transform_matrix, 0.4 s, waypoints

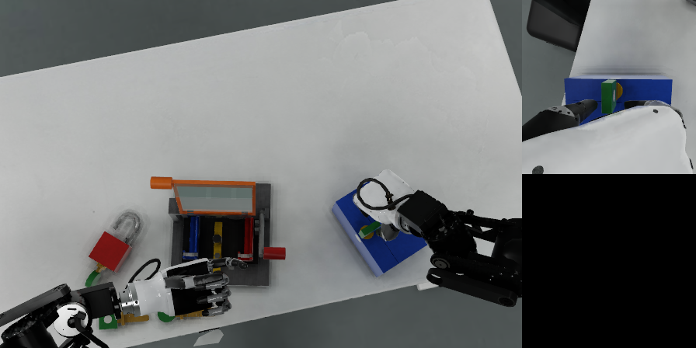R 325 -227 131, -25 11 -96, 93 30 -20, 29, tips -19 116 201, -19 170 220, -32 110 174, -53 115 167, -72 125 156. L 286 38 276, 2 -74 67, 21 -66 -73, 50, tips 29 106 190, 32 190 199, 39 126 148, 60 131 142, 81 134 135. Camera 170 16 1276, 25 -6 -97, -24 -97 0
right matrix: -0.263 0.933 -0.245 0.325 0.949 0.296 0.105 -0.227 0.171 -0.205 -0.964 0.131; gripper: 0.029; thumb: -0.019 0.116 0.201; index: -0.019 0.170 0.220; middle: -0.032 0.110 0.174; ring: -0.053 0.115 0.167; little: -0.072 0.125 0.156
left matrix: -0.978 0.208 0.022 0.286 -0.156 -0.656 -0.738 0.038 -0.139 -0.725 0.674 0.276; gripper: 0.050; thumb: 0.029 0.106 0.190; index: 0.032 0.190 0.199; middle: 0.039 0.126 0.148; ring: 0.060 0.131 0.142; little: 0.081 0.134 0.135

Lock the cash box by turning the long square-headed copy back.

right matrix: -0.262 0.932 -0.249 0.320 0.950 0.295 0.106 -0.224 0.172 -0.209 -0.963 0.115; gripper: 0.035
left matrix: -0.978 0.207 0.023 0.286 -0.156 -0.656 -0.739 0.038 -0.138 -0.726 0.674 0.276; gripper: 0.056; thumb: 0.029 0.107 0.190
